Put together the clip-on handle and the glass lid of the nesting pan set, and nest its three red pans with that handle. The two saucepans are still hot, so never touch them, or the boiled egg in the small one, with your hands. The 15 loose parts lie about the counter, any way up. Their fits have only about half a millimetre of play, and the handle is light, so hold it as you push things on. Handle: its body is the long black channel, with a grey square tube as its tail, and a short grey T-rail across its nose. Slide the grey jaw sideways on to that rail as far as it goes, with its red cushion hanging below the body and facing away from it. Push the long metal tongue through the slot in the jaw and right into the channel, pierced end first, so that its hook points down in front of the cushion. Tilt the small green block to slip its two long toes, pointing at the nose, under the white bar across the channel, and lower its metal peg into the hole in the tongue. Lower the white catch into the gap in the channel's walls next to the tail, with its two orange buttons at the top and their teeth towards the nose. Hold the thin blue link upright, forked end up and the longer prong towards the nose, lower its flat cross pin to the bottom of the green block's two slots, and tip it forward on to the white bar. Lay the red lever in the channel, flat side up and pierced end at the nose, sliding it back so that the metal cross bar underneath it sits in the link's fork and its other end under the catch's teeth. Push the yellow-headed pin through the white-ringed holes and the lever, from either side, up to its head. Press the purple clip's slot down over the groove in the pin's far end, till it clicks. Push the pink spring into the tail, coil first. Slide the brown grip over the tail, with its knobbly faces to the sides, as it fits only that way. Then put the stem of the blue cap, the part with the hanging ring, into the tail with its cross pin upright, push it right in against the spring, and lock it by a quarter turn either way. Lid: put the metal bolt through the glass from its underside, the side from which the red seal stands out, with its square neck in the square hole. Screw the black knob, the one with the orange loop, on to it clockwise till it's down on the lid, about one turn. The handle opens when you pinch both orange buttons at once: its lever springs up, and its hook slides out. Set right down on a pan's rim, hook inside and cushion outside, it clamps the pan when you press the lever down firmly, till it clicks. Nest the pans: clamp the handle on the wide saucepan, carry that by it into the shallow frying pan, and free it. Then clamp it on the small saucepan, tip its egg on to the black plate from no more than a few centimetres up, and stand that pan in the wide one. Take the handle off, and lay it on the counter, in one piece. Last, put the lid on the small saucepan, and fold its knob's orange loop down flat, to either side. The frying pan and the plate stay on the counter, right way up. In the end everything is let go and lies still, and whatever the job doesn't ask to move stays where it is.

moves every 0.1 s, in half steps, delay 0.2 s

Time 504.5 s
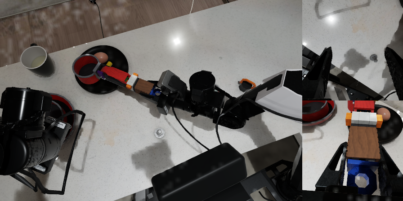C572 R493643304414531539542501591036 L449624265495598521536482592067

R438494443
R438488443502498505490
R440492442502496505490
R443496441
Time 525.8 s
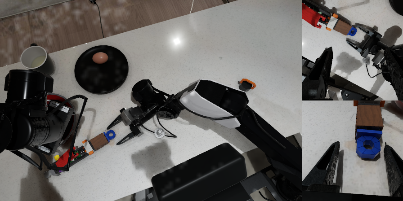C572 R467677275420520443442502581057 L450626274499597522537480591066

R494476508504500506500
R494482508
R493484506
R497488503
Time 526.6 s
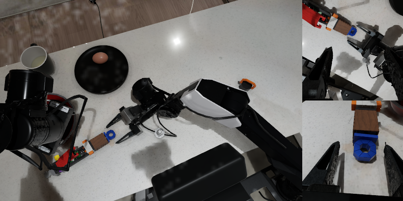C572 R467675276420519443442501582057 L450626274499597522537480591066

R513500525502508490540
R526500554506518483540
R527494558505518485531
R533494559506518483512
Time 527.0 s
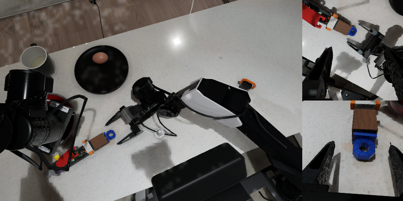C572 R469675280418524447446502584090 L450626274499597522537480591066

R540498557505518478500
R538498548506514483500
R542494552506516483500
R549498553505518478500
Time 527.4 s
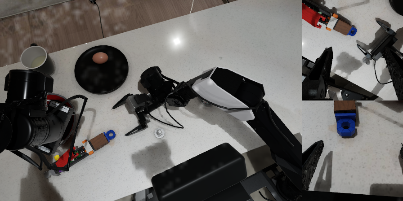C572 R476674292416536458457505590101 L450626274499597522537480591066

R545498546504516482500
R548494544506516483500
R557496543505516478500
R553496539505514480500
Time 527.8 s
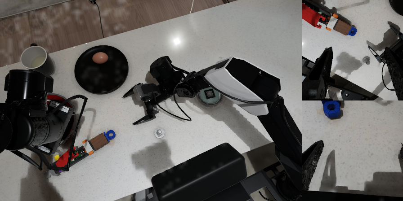C572 R483673300417546467466506594101 L450626274499597522537480591066

R554492540506514483500
R563496535505516478500
R560496532505514480500
R561492530505514480500
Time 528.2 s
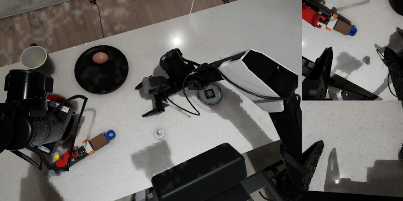C572 R494673307422558477477507597101 L450626274499597522537480591066

R568494529505514478500
R565494525505514480500
R567492521505514480500
R573494518504514477500
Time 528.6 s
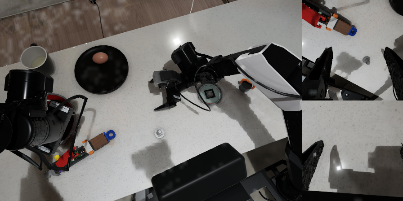C572 R505672313428568486487507599101 L450626274499597522537480591066

R571494517503512479500
R572490515503512479500
R577490510504512477500
R574490507503512479500
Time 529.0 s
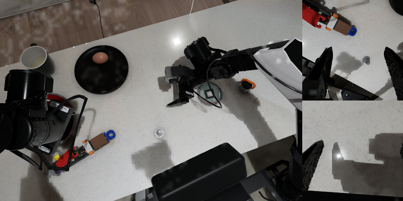C572 R518671316438578493496506600101 L450626274499597522537480591066

R575490505501512478500
R579490500502512477500
R575490499501510478500
R575488494501510478500
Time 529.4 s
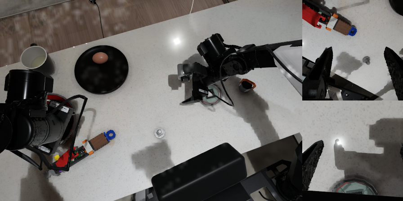C572 R534669317451587499505504600101 L450626274499597522537480591066

R578488493502510477500
R575488490501510478500
R567488488502508481500
R560490488501508483500
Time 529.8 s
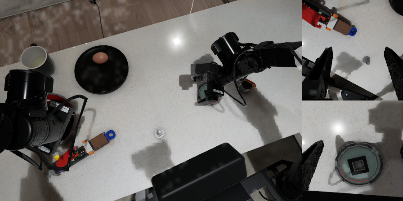C572 R546667316462593502511503599101 L450626274499597522537480591066

R551492488499506487500
R542492490499506488500
R535496491500504489500
R519506493499502493500
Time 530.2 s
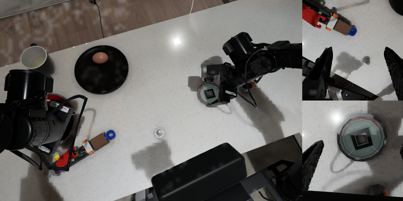C572 R556665314471596504516501599101 L450626274499597522537480591066

R507514494
R501518498
R499520497
R499520497
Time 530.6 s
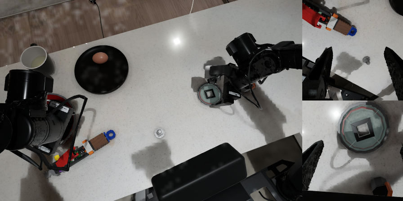C572 R557665314473596504516501599101 L450626274499597522537480591066

R497520497
R498516495
R500510496
R502506496
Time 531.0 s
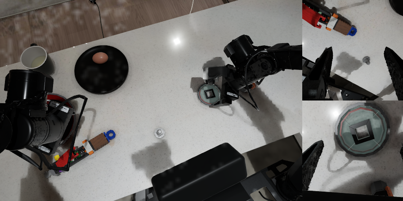C572 R557668314473596504516501599101 L450626274499597522537480591066

R502504496
R502504496
R502504496
R499504497
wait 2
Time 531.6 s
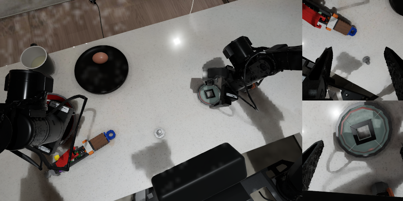C572 R557669314474596504516501599101 L450626274499597522537480591066

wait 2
R492514503
R483530508
R484536506
R488536503
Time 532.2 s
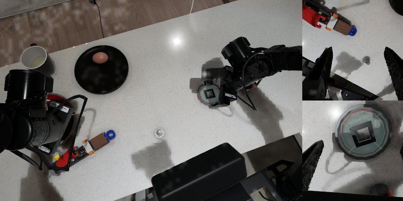C572 R555671315474596504517500599101 L450626274499597522537480591066

R493530501
R493526501
R498516499
R498506499
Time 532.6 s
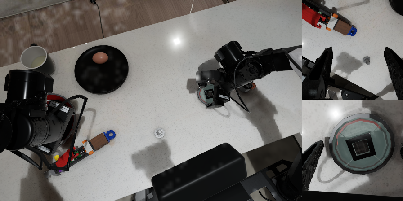C572 R554677315474596504517501599101 L450626274499597522537480591066

hold
hold
R500500500500500500460
R500500500500500500460
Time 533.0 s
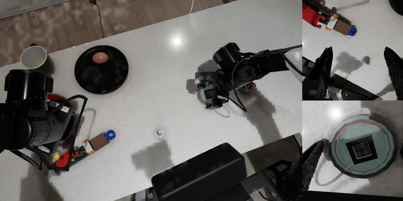C572 R553678315474597503516501599101 L450626274499597522537480591066

R500500500500500500460
R500500500500500500460
R500500500500500500460
R500500500500500500460
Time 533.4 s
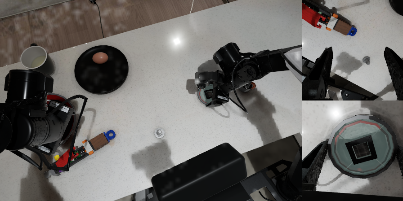C572 R553678315474597503516501599088 L450626274499597522537480591066

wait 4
R499484502
R498468504
R499460502
R495454506
R496470505
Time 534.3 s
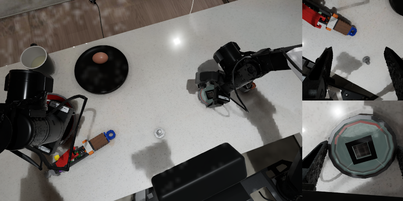C572 R554674315475597502516502599088 L450626274499597522537480591066

R498484505
R498494504
R499496502
R499496502
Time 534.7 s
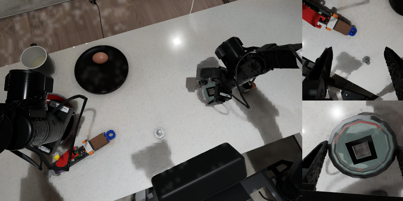C572 R553671315475597502516502599088 L450626274499597522537480591066

R499496502
hold
hold
hold
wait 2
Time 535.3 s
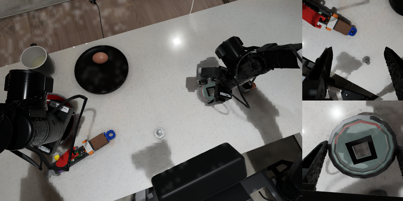C572 R553671315475597503516501599088 L450626274499597522537480591066

R479486484500496500490
R458474466500492500490
R447468461499488502490
R446472458499486502490
R443476457498486499490
R446480458498488499490
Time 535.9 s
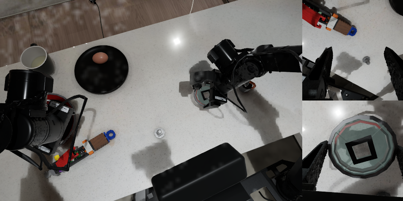C572 R546666309475597501511502599088 L450626274499597522537480591066

R445484458499486502490
R443490452498486499490
R444494453498486499490
R442496454497486501490
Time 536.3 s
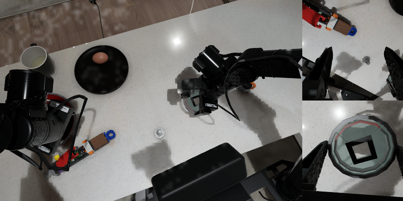C572 R534662300475597499502502600088 L450626274499597522537480591066

R443498452498486499490
R444500455500488500490
R443506452500486500490
R441508451500486500490
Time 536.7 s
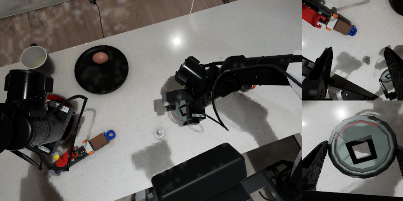C572 R524661293475597497495502600088 L450626274499597522537480591066

R444510453500486500490
R451516458500488500490
R459518464500490500490
R463518470500492500490
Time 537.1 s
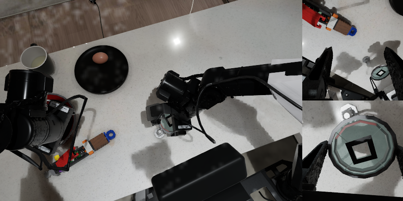C572 R514662285475597495487501599088 L450626274499597522537480591066

R469516475500494500490
R474512480
R482510486500496500490
R490512493
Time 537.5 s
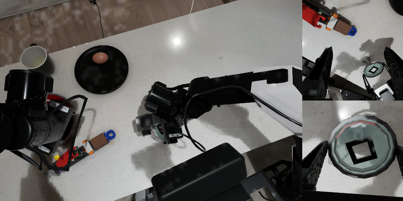C572 R509664280475597494483501599088 L450626274499597522537480591066

R496516498
R499520497
R501522498
R505524498
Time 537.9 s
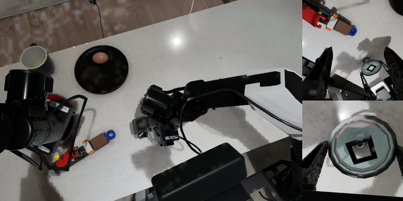C572 R507665279474596495483501599088 L450626274499597522537480591066

R504518500
R504510502
R502506501
R502506501
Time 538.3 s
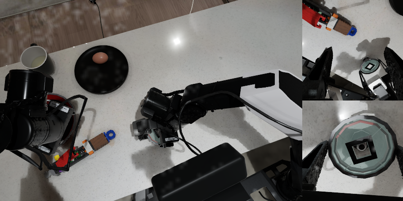C572 R507668279475597495482501598088 L450626274499597522537480591066

R502506501
R502506501
R502504501
hold
hold
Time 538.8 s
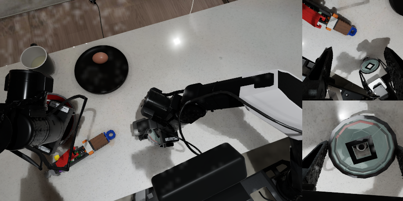C572 R507668279475597495482501598088 L450626274499597522537480591066

hold
R500508500501498498490
R498512499
R498514499501496498490
R498508499
hold
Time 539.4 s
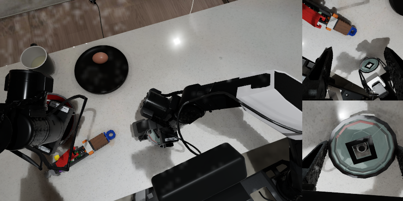C572 R507670279476597494480501598088 L450626274499597522537480591066

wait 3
R499502502
R500506500
R502504501
R504502502
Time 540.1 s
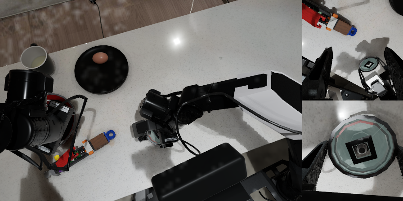C572 R507671279476597495480501598088 L450626274499597522537480591066

R503502499
R501502494
R498502495
R495500496
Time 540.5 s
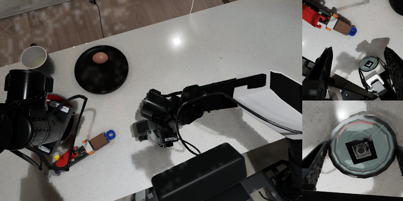C572 R507671279476597494480501598088 L450626274499597522537480591066

R496502500
R497502501
R498500504
R501498503
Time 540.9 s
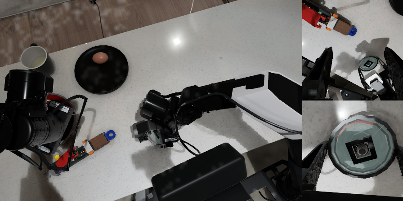C572 R507672279477597494480501598088 L450626274499597522537480591066

R502500501
R504500500
R502500496
R501502494
R496500494
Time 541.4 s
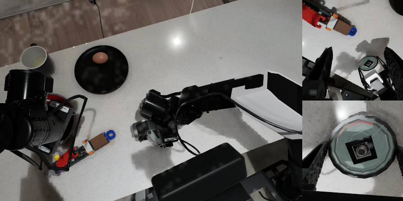C572 R507672279477597494480501598088 L450626274499597522537480591066

R495500496
R498500499
R502502501
R502506501
R500508500
R503512499
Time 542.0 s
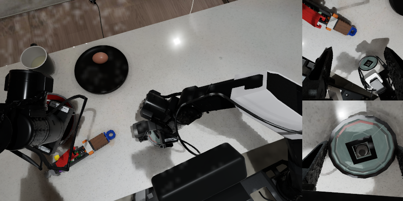C572 R507673279476597495480500598088 L450626274499597522537480591066

R503514499
R503514499
R500512500
R501512498
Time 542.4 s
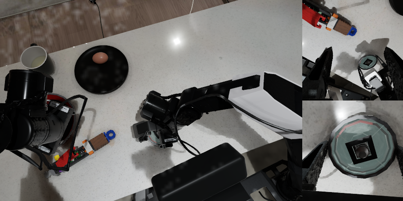C572 R507675279476597495480500598088 L450626274499597522537480591066

R501512498
R503512499
R503512499
R501508498
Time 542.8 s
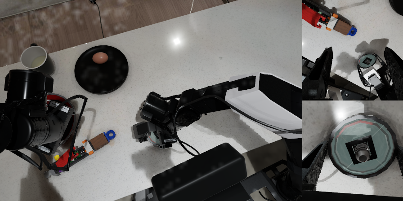C572 R507677279476597495480500598088 L450626274499597522537480591066

R501504498
hold
hold
R501500498498500499515
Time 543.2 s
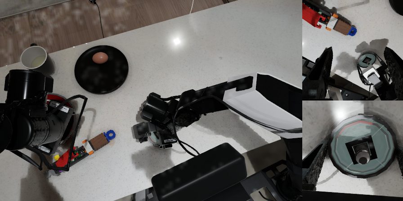C572 R507678279476597495480500598088 L450626274499597522537480591066

R500500500498500499515
R500500500500500500513
hold
hold
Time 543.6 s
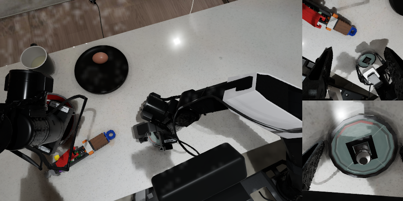C572 R507678279476597494480501598101 L450626274499597522537480591066

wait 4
R500494500
R499486502
R504474502
R504464502
R508450501
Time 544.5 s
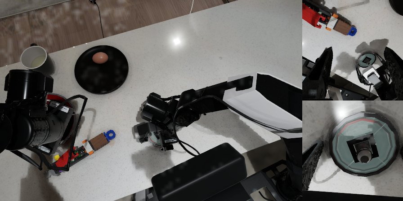C572 R508677279478597494480501598101 L450626274499597522537480591066

R508440501
R504458502
R497480501
R498494499
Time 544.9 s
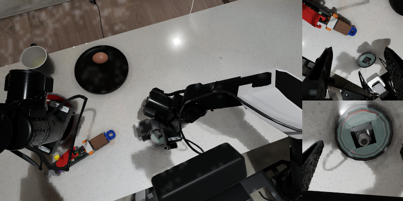C572 R510668280476597494479501598101 L450626274499597522537480591066

hold
hold
hold
hold
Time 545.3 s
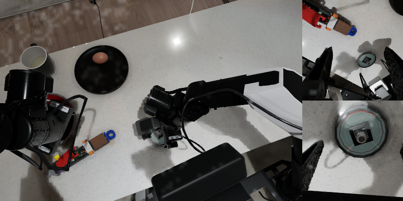C572 R510667280476597494480501598101 L450626274499597522537480591066

hold
hold
R534478517500508496460
R565456536500518491460
R574446546501522494469
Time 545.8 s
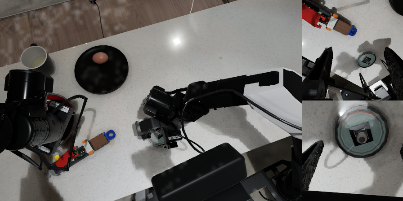C572 R511667279478597494480502598088 L450626274499597522537480591066

R569452546500520496488
R561464536500516496500
R563472535501518494500
R567476537499518493500
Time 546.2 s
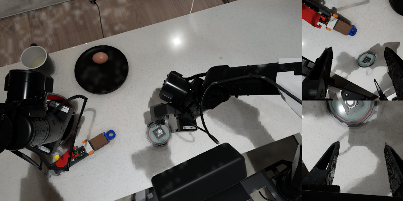C572 R523658288481598497493502600057 L450626274499597522537480591066

R565476536499518493500
R564480538498518495500
R567486537498520495500
R567490537499518493500
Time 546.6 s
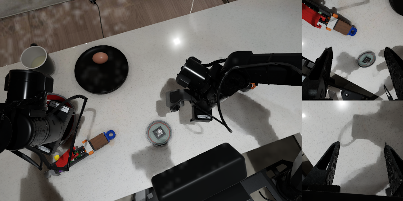C572 R535654294486599498505502600057 L450626274499597522537480591066

R568492535499518493500
R569494537498520495500
R570496536500518496500
R570498536500520496500
